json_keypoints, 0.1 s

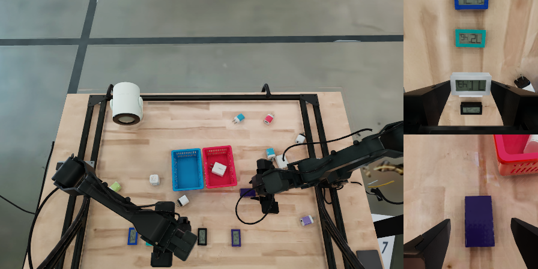R -43 -182 46, -1 59 -81, 100 2 0, 53. L -199 121 86, 0 1 -100, 100 -1 0, 57. Camera -273 -5 1031, 42 1 -91, 0 -100 -1
{"right": {"points": [-41.6, -252.8, 143.5, -79.2, -183.0, 46.3, -6.3, -181.6, 46.4]}, "left": {"points": [-199.2, 120.3, 206.0, -160.8, 120.9, 85.9, -238.0, 121.5, 86.0]}}

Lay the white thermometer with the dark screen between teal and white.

{"right": {"points": [-41.3, -251.9, 141.6, -79.9, -182.4, 44.4, -5.8, -180.9, 44.4]}, "left": {"points": [-199.8, 119.9, 201.9, -168.2, 120.2, 82.0, -230.7, 120.9, 81.8]}}
